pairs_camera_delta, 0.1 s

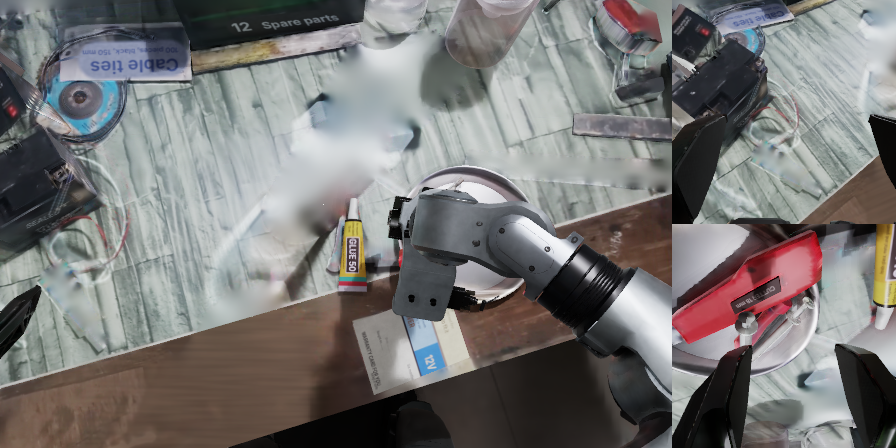R 93 -1 661, 2 -1 100, -98 -20 2, 45. L -294 47 522, 30 -59 75, 94 33 -11, 82. Camera 713, 1 -22 -98

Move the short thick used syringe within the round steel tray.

R: position x=+20 y=-14 z=+0 rotation rx=-3.2 ry=+0.2 rz=+3.8 grip=+1 | L: position x=+0 y=+0 z=+0
